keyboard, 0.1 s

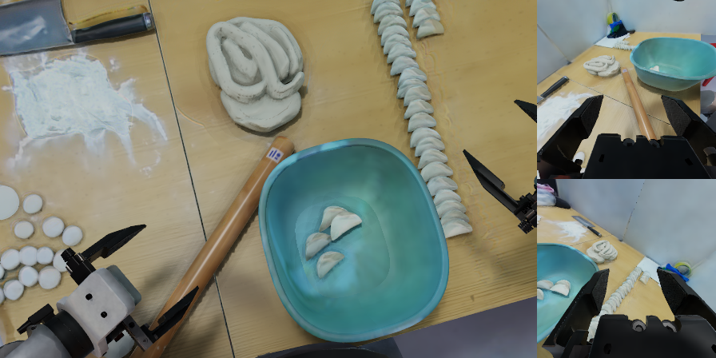R 228 519 179, -60 22 77, 67 -38 64, 64. L -109 583 59, 64 44 63, 66 11 -74, 82. Camera 723, 0 97 25, 100 0 0

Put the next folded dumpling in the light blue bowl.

R> d2 f4 k1 e1
